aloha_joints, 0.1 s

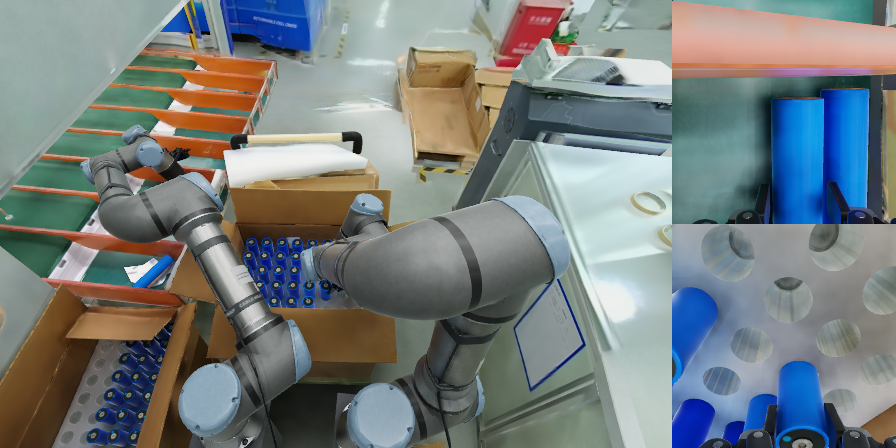R joints -64 -101 -132 -44 112 70, 364 -22 144, -26 29 -92, -72 -69 -1, 35. L joints -48 -161 -35 -93 72 46, 735 526 56, -1 -44 -90, -2 -90 44, 42. Camera -124 -67 1063, 62 4 -79, 10 -99 3
[-0.841, -2.811, -0.611, -1.619, 1.250, 0.808, 0.48, -1.120, -1.766, -2.302, -0.761, 1.955, 1.224, 0.40]

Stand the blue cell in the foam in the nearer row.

[-0.841, -2.810, -0.614, -1.617, 1.250, 0.808, 0.02, -1.121, -1.765, -2.304, -0.756, 1.956, 1.232, 0.57]
